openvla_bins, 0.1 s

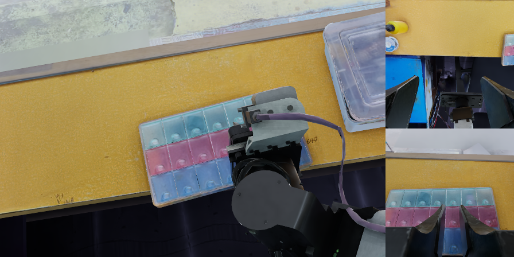R 68 -2 675, -22 -78 59, 97 -23 6, 20. L -300 -52 487, 0 -11 99, 99 -16 -2, 87. Camera 712, -10 -38 -92

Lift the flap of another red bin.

127 131 132 127 130 126 60 128 128 128 128 128 128 255
